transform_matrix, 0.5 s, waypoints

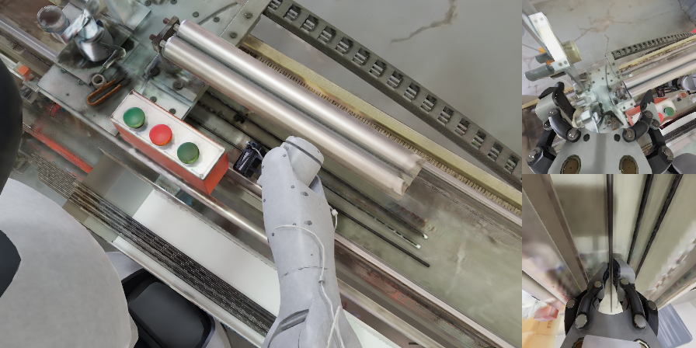R 456 -66 12, 21 4 -98, 97 15 21, 5. L 456 348 408, 77 -23 -59, -26 -97 3, 121. Camera 186 -206 1052, 22 20 -96, 67 -74 0
right matrix: -0.160 0.965 0.207 0.456 0.987 0.155 0.040 -0.066 0.007 0.211 -0.977 0.012; gripper: 0.005
left matrix: 0.580 -0.257 0.773 0.456 -0.127 -0.966 -0.225 0.348 0.805 0.032 -0.593 0.408; gripper: 0.121

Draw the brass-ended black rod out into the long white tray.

right matrix: -0.157 0.968 0.194 0.463 0.988 0.154 0.031 -0.119 0.000 0.197 -0.980 0.023; gripper: 0.000
